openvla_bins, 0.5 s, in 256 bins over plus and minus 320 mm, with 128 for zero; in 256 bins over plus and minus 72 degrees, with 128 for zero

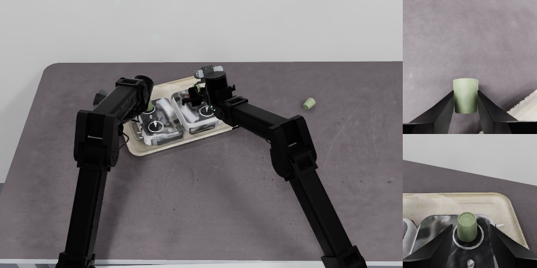R -2 -144 1349, -33 -35 88, 93 -26 24, 42. L -294 -28 1312, -64 31 70, 13 -86 49, 27. Camera 979, 0 -68 -73

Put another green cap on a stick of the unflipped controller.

182 132 128 105 152 160 129 152 119 115 137 170 76 45
